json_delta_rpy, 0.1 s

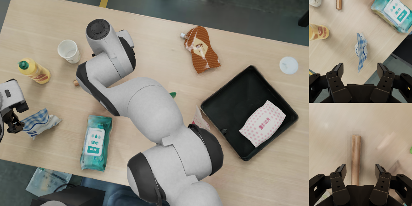R 591 187 95, 0 -2 -100, -79 -61 1, 56. L 318 414 273, 0 0 -100, -78 -63 0, 66. Camera 258 -43 1300, 18 4 -98, 22 -98 0

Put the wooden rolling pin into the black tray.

{"right": {"position": {"x": -1.2, "y": 3.4, "z": -0.9}, "rotation": {"roll": 0.2, "pitch": -0.1, "yaw": -0.2}}}
